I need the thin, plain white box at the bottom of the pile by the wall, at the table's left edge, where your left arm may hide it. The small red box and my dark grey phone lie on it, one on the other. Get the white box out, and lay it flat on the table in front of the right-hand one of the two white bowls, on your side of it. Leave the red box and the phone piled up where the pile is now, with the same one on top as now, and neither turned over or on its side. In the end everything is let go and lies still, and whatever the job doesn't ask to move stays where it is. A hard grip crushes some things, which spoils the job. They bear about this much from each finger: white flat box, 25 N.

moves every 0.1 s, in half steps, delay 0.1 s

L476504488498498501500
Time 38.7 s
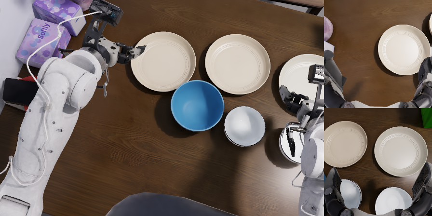C573 R593709322511558581599500487121e578701200 L479707358532559574591501459120e423696244

L452510477498494501500
L415518461496490502500
L393522449494490502500
L377524442493488505500
L376524441493486503500
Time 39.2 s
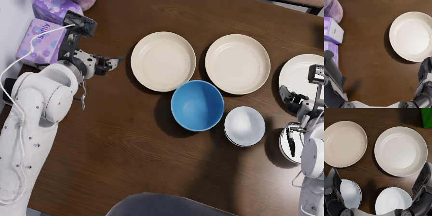C573 R593709322511558581599500487121e578701200 L456711347526563574595499467120e414696230

L378524440493486503500
L376524441493486505500
L380524444493488505500
L382524445493488503500
L409516457494490502500
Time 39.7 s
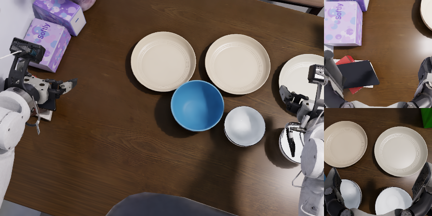C573 R593709322511558581599500487121e578701200 L429716334518567572597499477120e406693215

L436512470497492503500
L470506484
L491502493
hold
hold
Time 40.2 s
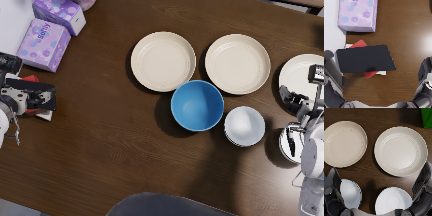C573 R593709322511558581599500487121e578701200 L421718330514568572598501480120e404691208

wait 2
L498504501499492498476
L494508502497482499476
L494516502496468500485
L493518503497458497500
L497520503496454495500
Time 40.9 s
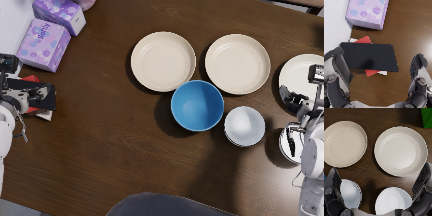C573 R593709322511558581599500487121e578701200 L417721330494570571600500508097e411694210

L495520504495452498500
L499522507495452498500
L499524507494452496500
L499522507493452494500
L496518506495450493500
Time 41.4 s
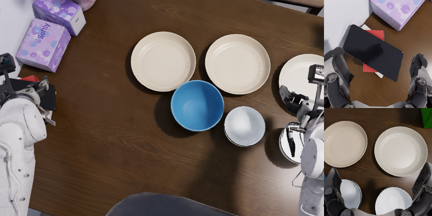C573 R593709322511558581599500487121e578701200 L413726331467574559587501549097e423699217

L496514506494450492500
L498512505494452490500
L497508508493452488500e598502564
L496508506492452486500e610494567
L500510504493450483500
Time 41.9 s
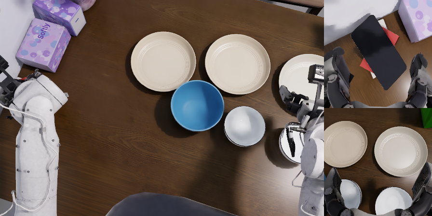C573 R593709322511558581599500487121e578701200 L410729331450581531552500586097e444699234

L493506505495450487500
L496506506495454487500e602460575
L502508504494456485500e589452576
L502506504495468489500
L502504506499480492500
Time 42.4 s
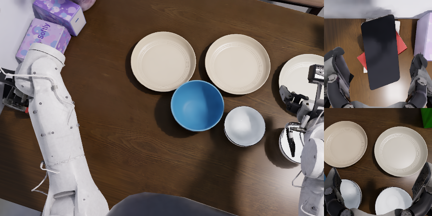C573 R593709322511558581599500487121e578701200 L408731331450586509519501598097e461693248

L501502502498490496500e524480522
Le520486511
L505502502
hold
hold
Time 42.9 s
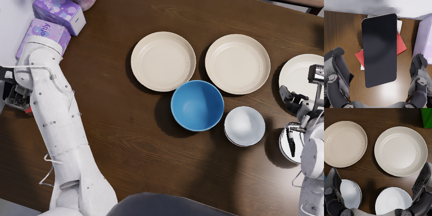C573 R593709322511558581599500487121e578701200 L408731331451587506515502599097e464690252

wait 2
L492516501499500498495
L487532501501498497495
L486540497499496498500e506496504
L491544495e516490508
L506540498
L504534498
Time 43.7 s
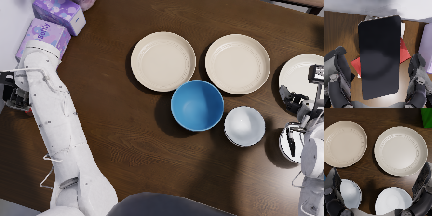C573 R593709322511558581599500487121e578701200 L406740332452588506514501599092e465689253

L499518498499500498493e518488508
L497506497497500499493e527482513
L506502500499500498486
L503500501500500500486
L502502499500500500486
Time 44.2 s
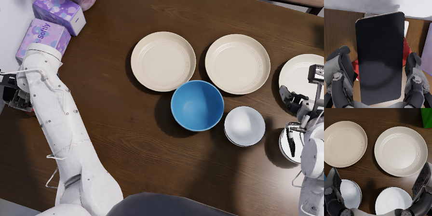C573 R593709322511558581599500487121e578701200 L406742332453588505514502599076e467687254

L502502499499500498486
L502496499500500500493
L500490500500500500493
L500476500500500500493
L499464503e525478514
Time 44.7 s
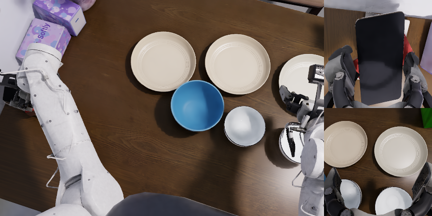C573 R593709322511558581599500487121e578701200 L406741331453588504514503599076e468687254

L500474504e522480512
L502490504
hold
L499496503
L499496503
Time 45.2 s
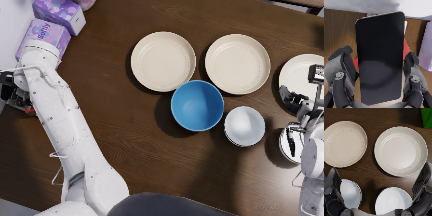C573 R593709322511558581599500487121e578701200 L406738331453588505514502599076e471685255

hold
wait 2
L504500500500508500490
L508500499500518500490
L516502496500528500490
L519502494500536500490
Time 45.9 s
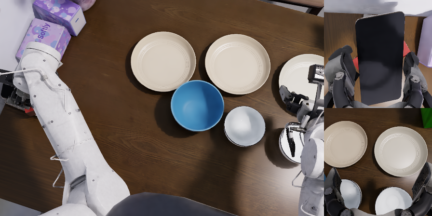C573 R593709322511558581599500487121e578701200 L408737332454588511526501597076e471686252

L521502493500538500490
L519502492500536500490
L521502493500536500490e469536450
L521502493500538500490e455540447
L514500492497540503490
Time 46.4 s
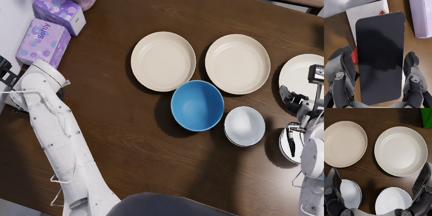C573 R593709322511558581599500487121e578701200 L414738331462588527558500581076e469691241

L518500491499538503490
L527500491501536502490e461524453
Re500500500 L516502491499520503490e455524464
Re500500500 L500502494497506503490e461516484
Re500500500 Le468512491
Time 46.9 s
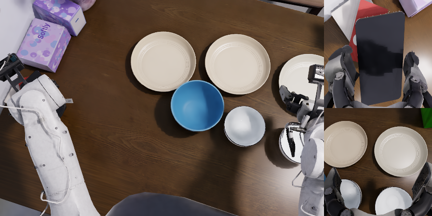C573 R593709322511558581599500487121e578701200 L419738330468588535575501566076e460697232

L516500496500518500490
Re500500500 L515502494500518500490e469510478
L526502489499520503490
L542500487499530503490
Re500500500 L535502490500520500490e467508472
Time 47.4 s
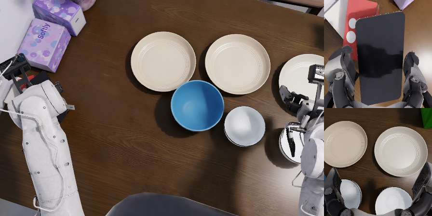C573 R593709322511558581599500487121e578701200 L426737328475588540586501551076e454699227

L538504487500520500490e464508470
L551504483499532503490
Re500500500 L540504488498522501490e473504476
L540534486500510500490
Re500500500 L524532490e476502479
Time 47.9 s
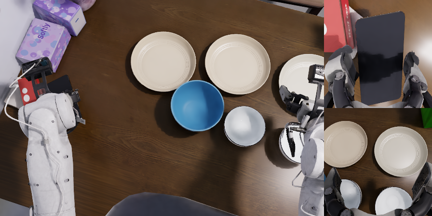C573 R593709322511558581599500487121e578701200 L435739327481587545593501537076e449700220

L547552477496506500490
L535556486
L538570482
L517556489e475502493
L508548493e464504497
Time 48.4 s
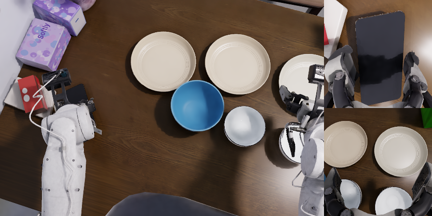C573 R593709322511558581599500487121e578701200 L445753323484588544594500535076e448700216

L494528496499502503517
L498512496498502501517
L499504498498500501512
L498504496
L498504496e487500501
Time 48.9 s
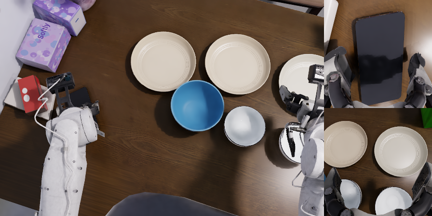C573 R593709322511558581599500487121e578701200 L444755323483588544594501534091e444701216

L498504496e487500501
L498504496
L501504497
hold
hold
